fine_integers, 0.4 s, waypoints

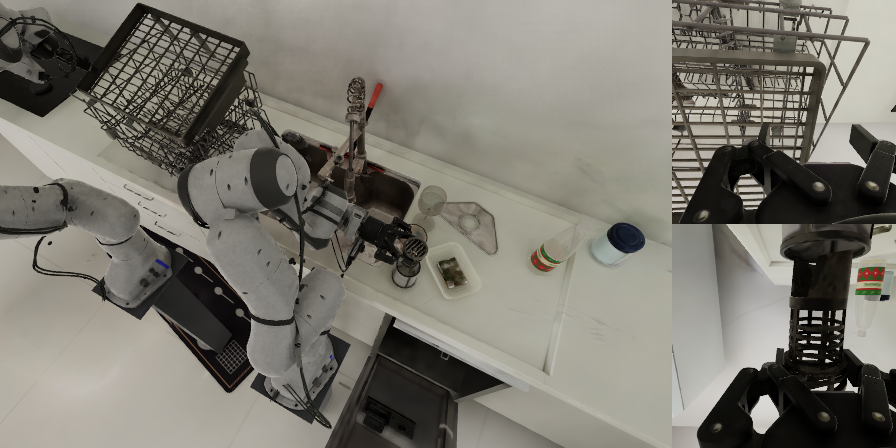R 354 -464 422, -1 -100 -8, 100 -1 0, 66. L 352 653 638, 49 2 -87, 0 100 2, 89. Camera -160 -481 1370, 45 24 -86, 47 -88 0
35434,-46355,42222,12702,12659,-11773,6591,35190,65302,63814,61,26260,235,8868

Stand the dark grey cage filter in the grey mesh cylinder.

35624,-46521,37353,12678,12628,-11664,2540,35190,65301,63814,61,26260,235,8880
